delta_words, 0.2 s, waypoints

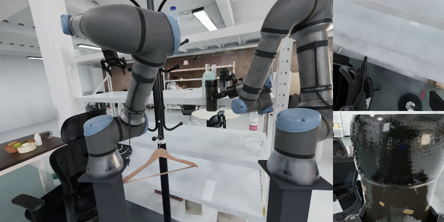R 271 147 962, -74 31 59, 62 -1 78, 74. L -303 -34 987, 6 88 47, 99 -1 -12, 87. Camera 588, -1 21 98, 100 7 0

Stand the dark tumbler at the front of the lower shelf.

R left 10 down 21 away 1 tipaway 0 close 40
